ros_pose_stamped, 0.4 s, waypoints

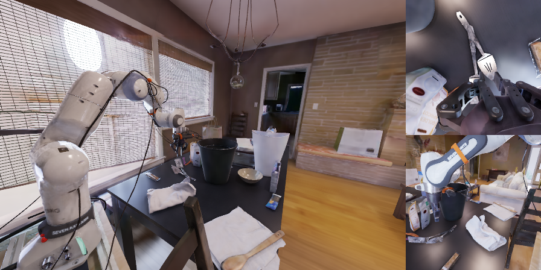R 618 238 154, 1 1 -100, -92 39 -1, 27. Camera 25 -601 544, 69 69 -23, 71 -71 1
pose: {position: {x: 0.6184, y: 0.2379, z: 0.1544}, orientation: {x: -0.554, y: 0.833, z: 0.000, w: 0.009}}
gripper: {position: 0.0266}

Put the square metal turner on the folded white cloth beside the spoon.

pose: {position: {x: 0.6522, y: 0.2604, z: 0.0705}, orientation: {x: -0.574, y: 0.819, z: 0.001, w: 0.000}}
gripper: {position: 0.0271}
